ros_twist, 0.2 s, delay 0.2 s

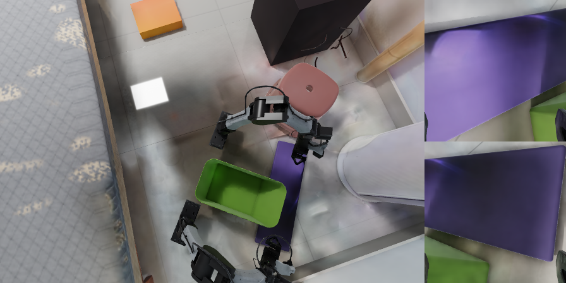R 430 -202 176, 30 49 -82, 21 -87 -44, 98. L 425 267 170, 33 -45 -83, -16 -89 43, 98. Camera 47 -11 1180, -7 18 -98, 93 36 0

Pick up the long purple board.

right_twist: {linear: {x: -0.010, y: -0.009, z: -0.108}, angular: {x: -0.01, y: -0.39, z: 0.03}}
right_gripper: {position: 0.098}
left_twist: {linear: {x: -0.054, y: 0.062, z: -0.107}, angular: {x: 0.10, y: -0.35, z: 0.14}}
left_gripper: {position: 0.098}
